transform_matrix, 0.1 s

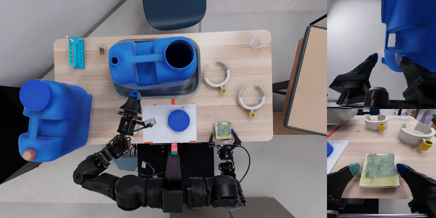R 151 -261 25, 93 1 -38, 2 -100 0, 93. L 347 132 421, 95 -29 -7, -8 -1 -100, 43. Camera 304 0 1214, -2 5 -100, -3 -100 -4
right matrix: 0.377 0.016 0.926 0.151 0.008 -1.000 0.014 -0.261 0.926 0.002 -0.377 0.025; gripper: 0.093
left matrix: -0.291 -0.076 0.954 0.347 -0.956 -0.008 -0.292 0.132 0.030 -0.997 -0.071 0.421; gripper: 0.043

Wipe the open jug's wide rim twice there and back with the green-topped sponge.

right matrix: 0.377 0.015 0.926 0.139 0.010 -1.000 0.012 -0.262 0.926 0.005 -0.377 0.032; gripper: 0.094
left matrix: -0.291 -0.080 0.953 0.347 -0.956 -0.008 -0.292 0.132 0.031 -0.997 -0.074 0.421; gripper: 0.042
